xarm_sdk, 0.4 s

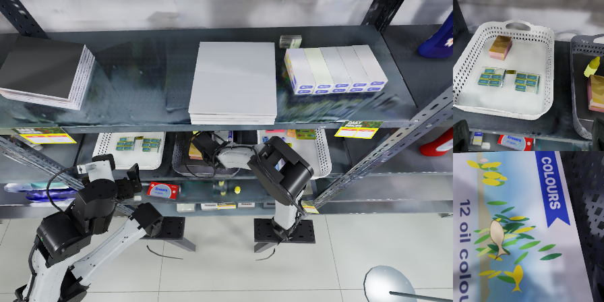R 316 -6 421, 66 -8 -75, -5 -100 7, 97. L 119 277 640, 89 11 -45, 15 -99 4, 89. Camera -125 -44 1241, 46 3 -89, 3 -100 -2
right.set_servo_cartesian([316.3, -5.9, 421.1, 174.6, -41.2, 0.9])
right.set_gripper_position(842)
left.set_servo_cartesian([118.7, 277.0, 640.1, 175.0, -63.1, 12.8])
left.set_gripper_position(768)

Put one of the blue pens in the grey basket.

right.set_servo_cartesian([285.2, -10.9, 503.5, 177.6, -51.5, -0.4])
right.set_gripper_position(584)
left.set_servo_cartesian([118.6, 277.0, 640.0, 174.9, -63.1, 13.0])
